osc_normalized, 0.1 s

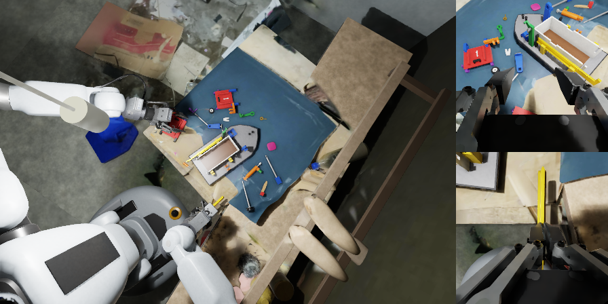R 338 -86 52, 34 3 -94, 11 -99 1, 5. L 463 259 140, 55 -53 -65, -70 -71 -2, 59. Camera 463 -40 1087, 8 11 -99, 81 -59 0

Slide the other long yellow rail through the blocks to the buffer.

[-0.004, 0.081, 0.002, 0.005, 0.001, -0.031, 1.00, 0.000, 0.000, 0.000, 0.000, 0.000, 0.000, -0.21]
